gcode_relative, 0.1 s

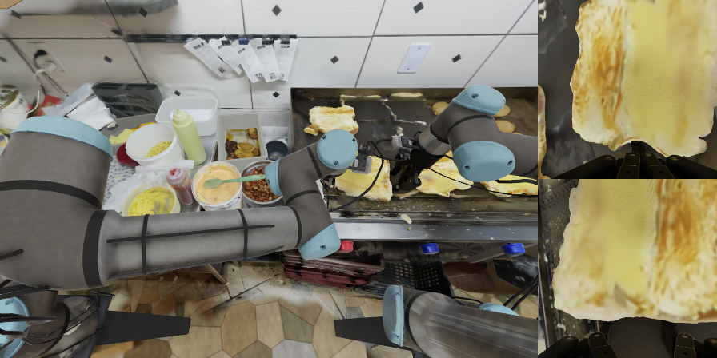R 402 -438 9, 2 8 -100, 98 -17 1, 55. L 441 -246 12, 46 -23 -86, -85 17 -50, 0. Camera 15 -45 594, 55 1 -83, 1 -100 0

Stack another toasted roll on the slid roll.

G4 P0
